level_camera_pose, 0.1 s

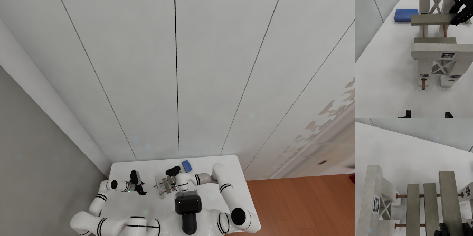R -33 1199 408, -13 94 32, 92 0 39, 29. L -273 1209 378, 34 91 23, 40 8 -91, 61. Camera 1355, -2 75 66, 100 2 0
R492800352487594532592500539029 L432802345534591523540508409061

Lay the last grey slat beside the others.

R493805350486593533592500540000 L432802345534591523540508409062
